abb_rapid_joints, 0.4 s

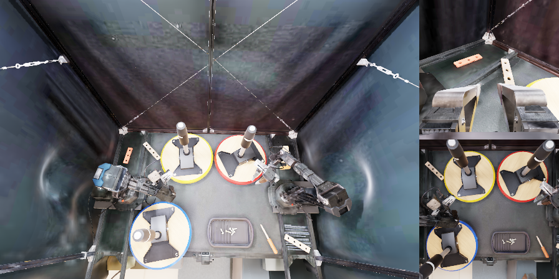R joints -62 -26 55 48 79 -138, 57 -263 148, -48 56 -68, -60 -77 -21, 19. L joints -10 6 43 37 101 -160, 106 314 133, 71 60 -37, 67 -74 10, 19. Camera -217 9 1240, 43 -1 -90, 2 -100 2
T_ROB_R: MoveAbsJ [-62.1,-26.2,55.5,47.6,79.5,-137.8], vmax, fine, tool0;
T_ROB_R: g_MoveTo 19.4;
T_ROB_L: MoveAbsJ [-9.5,5.8,42.6,36.9,100.6,-160.3], vmax, fine, tool0;
T_ROB_L: g_MoveTo 19.4;

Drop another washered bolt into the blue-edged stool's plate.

T_ROB_R: MoveAbsJ [-39.3,-30.2,55.6,44.1,66.0,-125.8], vmax, fine, tool0;
T_ROB_R: g_MoveTo 19.1;
T_ROB_L: MoveAbsJ [-10.0,5.0,43.6,36.4,100.4,-160.4], vmax, fine, tool0;
T_ROB_L: g_MoveTo 18.5;
